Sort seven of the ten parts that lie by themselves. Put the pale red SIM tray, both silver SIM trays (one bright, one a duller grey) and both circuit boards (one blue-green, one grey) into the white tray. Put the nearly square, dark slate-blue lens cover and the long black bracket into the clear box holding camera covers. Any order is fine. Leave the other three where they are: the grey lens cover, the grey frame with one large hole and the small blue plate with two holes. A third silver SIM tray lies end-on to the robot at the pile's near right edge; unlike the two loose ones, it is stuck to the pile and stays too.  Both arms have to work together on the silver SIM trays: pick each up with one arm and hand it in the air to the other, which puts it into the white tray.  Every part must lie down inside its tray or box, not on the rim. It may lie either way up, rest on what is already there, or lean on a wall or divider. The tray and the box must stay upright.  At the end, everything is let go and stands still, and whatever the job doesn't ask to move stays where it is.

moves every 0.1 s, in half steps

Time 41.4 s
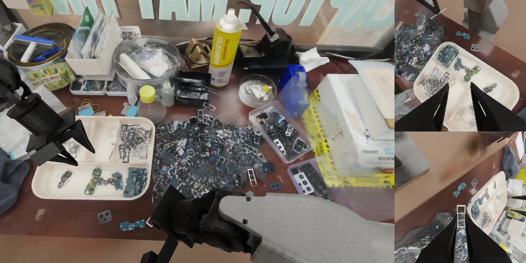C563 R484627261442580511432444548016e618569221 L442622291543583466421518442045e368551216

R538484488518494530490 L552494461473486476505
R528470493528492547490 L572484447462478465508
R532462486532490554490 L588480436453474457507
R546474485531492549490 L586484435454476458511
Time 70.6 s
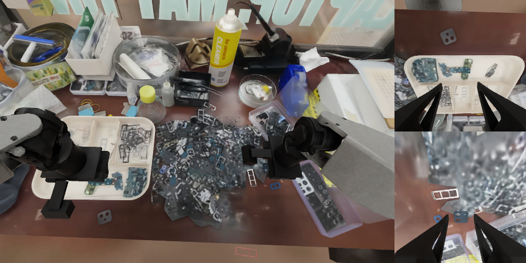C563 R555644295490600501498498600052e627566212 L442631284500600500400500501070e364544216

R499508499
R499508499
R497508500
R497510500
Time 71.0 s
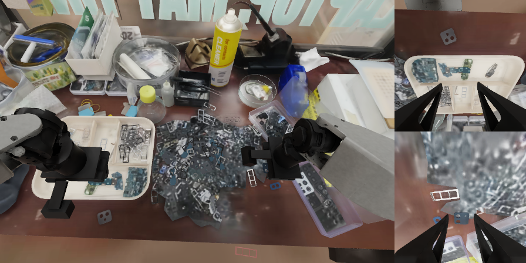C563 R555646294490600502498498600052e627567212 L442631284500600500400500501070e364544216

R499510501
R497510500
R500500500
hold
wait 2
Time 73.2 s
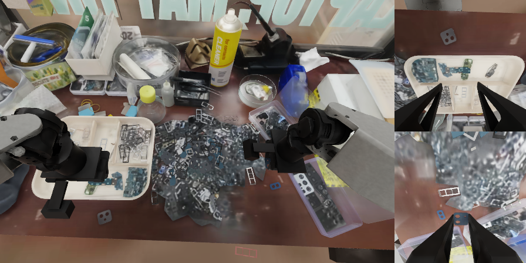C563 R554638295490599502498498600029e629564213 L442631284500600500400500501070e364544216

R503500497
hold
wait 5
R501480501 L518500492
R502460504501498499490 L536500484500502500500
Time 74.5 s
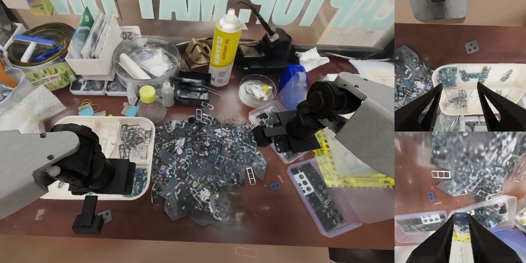C563 R561630307495600499475499597029e627559222 L460630276499600501400499502070e371549221

R522490607504458493490 L637502438497508497500
R519498601502458491490 L637500438497508497500
R512520576501470493490 L637498441500508497500e582560534
R504538549501482496490 L637498441500508497500e589560533
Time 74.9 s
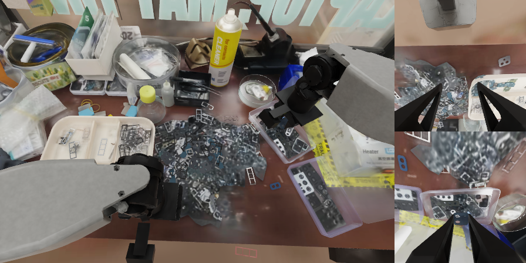C563 R566633324500600500452501588029e620558232 L485630265499600500400499506070e385558229

R495540523501492499490 L639502437500508497500
R492542503 L637498438500508497500
R494528500 L637496441500508497500
R494518503 L637496441500508497500
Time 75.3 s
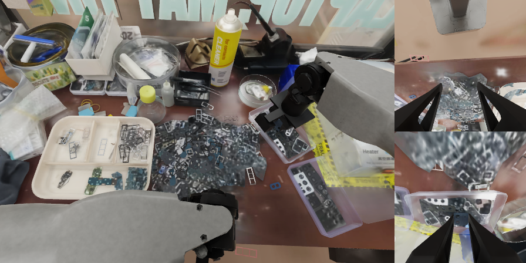C563 R566639325501600499451501587029e617560233 L510629253500600499401500510070e404568235

R494508503 L626498447501506499500
R494502503 L619498449e608524527
R494500503 L598506457500506497500e589516521
R493500502 L576512469501506499500
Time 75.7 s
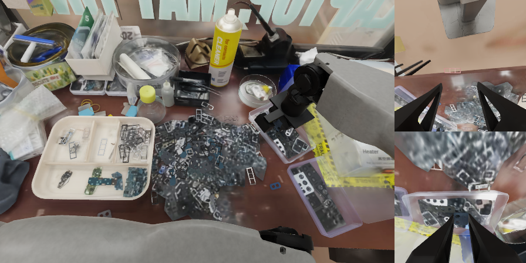C563 R566640325501600499450501587029e617560233 L531630242500600499401500514070e422573239

R493500502 L542518489
R494500503 L518528498
R496500502 L506528497
L500522497
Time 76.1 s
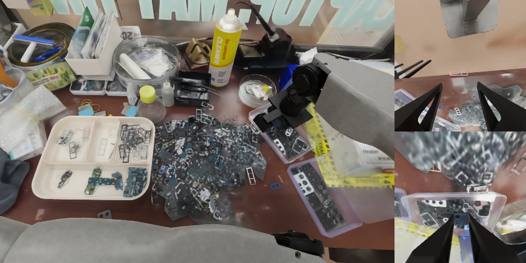C563 R565640325501600500450501587029e616560233 L534635242500600500401500514070e426575239

L501510501
L501502501
hold
hold
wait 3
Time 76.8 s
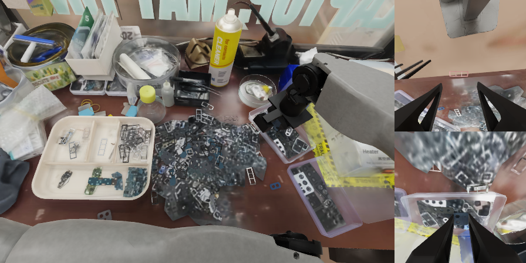C563 R565640325501600500450501587029e616560233 L534635242500600500401500514070e426575238

hold
R501500501500500500514 L501512501
R500500500500500500514 L501522501
R500484500499500501511 L501528501499502501500
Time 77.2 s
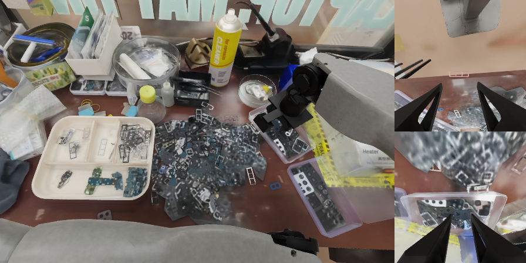C563 R565640325501600500450501587040e616560234 L535638243500600500401500513070e426576238

R500468500 L503528497
R501460499 L503526497
R502454504 L501526499e503520479
R506458505 L501522499500502500500e502522477
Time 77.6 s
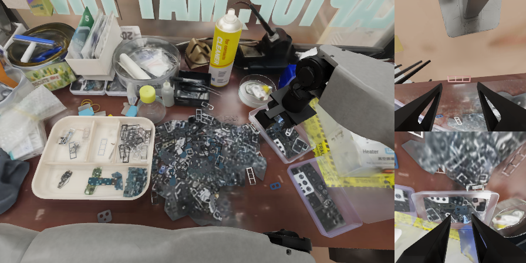C563 R564634325501600499449501586041e618559234 L535643243500600500401500514070e427578236

R506464503 L503518494
R504480498 L500510494
R503490500 L500502500
R503496500
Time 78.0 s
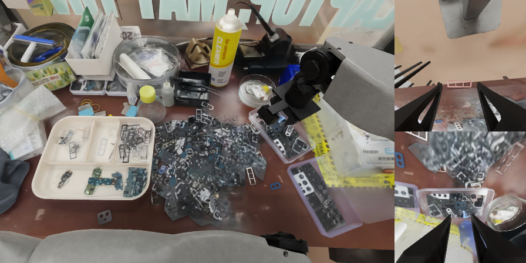C563 R565631325501600499450501586041e619557234 L535645242500600499401500515070e427580234

R503498500
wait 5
L500502503500502500500
L500506503500504500500
L500508503
L499508501
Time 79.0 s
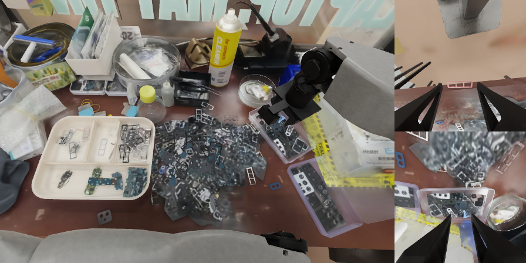C563 R565631325501600499450501586041e619557234 L535646242500600499401500516070e428580233

L499508501e502514483
L500510500e502516480
L500512494
L497516489
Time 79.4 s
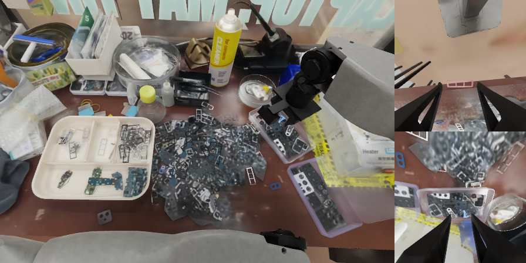C563 R565631325501600499450501586041e619557234 L535646243500600500401500516070e428581232

L497512494
L500500500
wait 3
L499504499500500500493
L499506499500500500493
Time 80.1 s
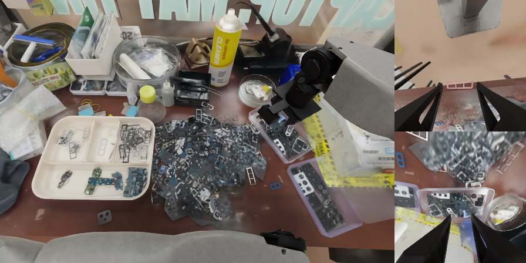C563 R565631325501600499450501586041e619557234 L535647243500600500401500517066e428581232

L500504500500500500474
L501504499500500500478
L503504497499500499489
L503504497500500497492
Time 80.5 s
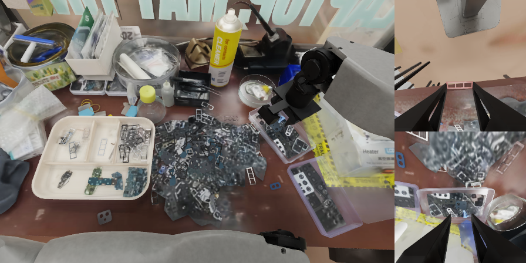C563 R565631325501600499450501586041e619557234 L535647244499600500401499517051e428581232

L503504497500500497492
L503504497499500499492
L503494497
L501484499
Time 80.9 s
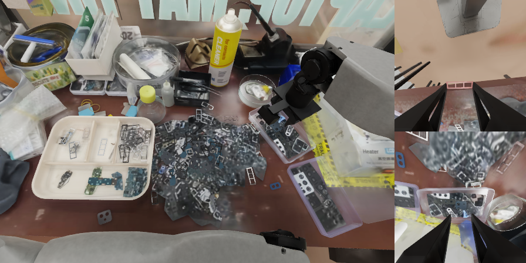C563 R565631325501600499450501586041e619557234 L535647243499600500401499517051e428581232

L501458499
L497440500
L500452506
L499478510
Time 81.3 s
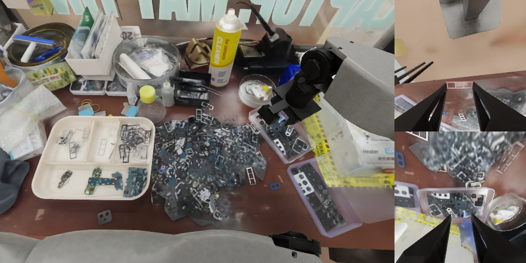C563 R565631325501600499450501586041e619557234 L537638242501600499402502518051e428580233

L493498505
L494500500
L494500500
L496498502
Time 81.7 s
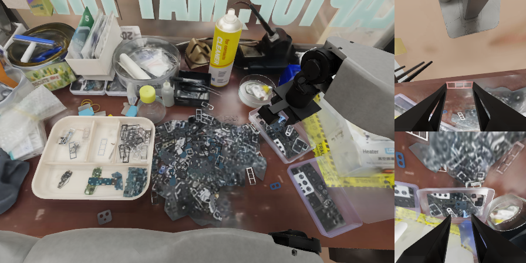C563 R565631325501600499450501586041e619557234 L536638243501600500402501518051e428580234

hold
hold
hold
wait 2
L485498511500492500490
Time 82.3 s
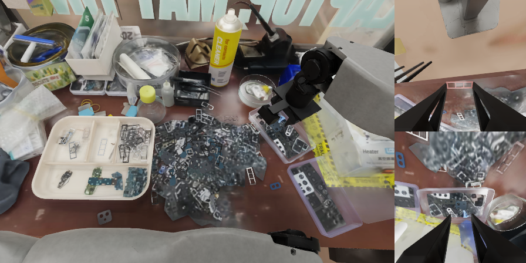C563 R565631325501600499450501586041e619557234 L536638243500600499401500517051e427580233

L467498521500482500490
L437496543501468501490
L415496555501460501490
L397496563500454500490e412470496
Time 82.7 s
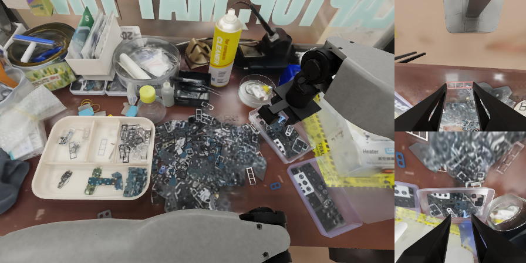C563 R565631325501600499450501586041e619557234 L524637252501600500400501493051e417578232

L389498566499448501490e408464495
L383492578500446503490
L387486583503446500490
L389490575503448500490
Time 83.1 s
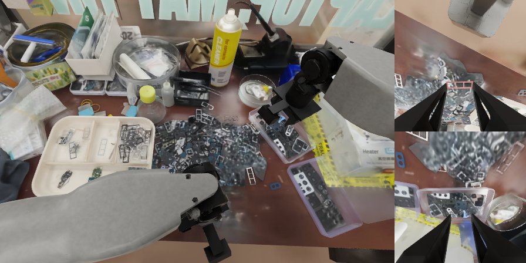C563 R565631325501600499450501586041e619557234 L502634268501600501410501456051e401572229

L387496568500448503490e428468481
L390500562499448501490e435468482
L389494572500448500490
L387486583503446500490
